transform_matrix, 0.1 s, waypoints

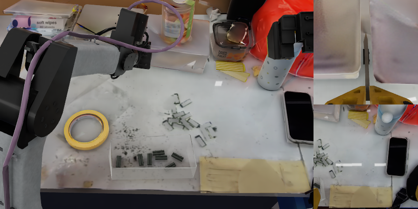R 275 -273 313, 49 0 -87, 1 -100 1, 94. L 504 34 71, 74 -12 -67, -16 -99 1, 3. Camera -119 -1 707, 58 -2 -82, -2 -100 2
right matrix: 0.872 0.013 0.490 0.275 0.017 -1.000 -0.003 -0.273 0.490 0.011 -0.872 0.313; gripper: 0.094
left matrix: 0.658 -0.157 0.736 0.504 -0.100 -0.988 -0.121 0.034 0.746 0.006 -0.666 0.071; gripper: 0.003

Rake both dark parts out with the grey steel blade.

right matrix: 0.872 0.013 0.490 0.275 0.017 -1.000 -0.002 -0.273 0.490 0.010 -0.872 0.313
left matrix: 0.711 -0.175 0.681 0.506 -0.125 -0.985 -0.122 0.033 0.692 0.002 -0.722 0.031; gripper: 0.000
